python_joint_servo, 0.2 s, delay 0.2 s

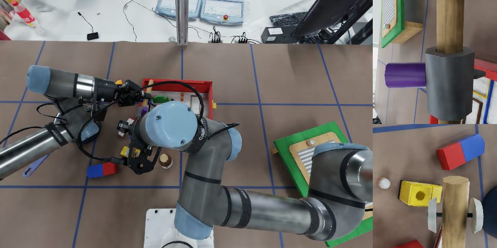R joints 20 -39 103 -83 95 -88, 359 130 254, 22 43 -87, 15 87 47, 35. L joints -45 -119 -77 -183 -127 70, 508 120 222, 10 -86 -50, -12 49 -86, 23. Camera 188 -20 788, 36 -1 -93, 0 -100 1
right.servo_j([0.346, -0.678, 1.799, -1.456, 1.656, -1.528])
right.gripper.move(0.035)
left.servo_j([-0.792, -2.085, -1.348, -3.189, -2.215, 1.230])
left.gripper.move(0.023)

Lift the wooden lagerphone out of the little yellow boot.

right.servo_j([0.349, -0.683, 1.831, -1.484, 1.659, -1.529])
right.gripper.move(0.049)
left.servo_j([-0.794, -2.086, -1.347, -3.190, -2.215, 1.229])
left.gripper.move(0.000)
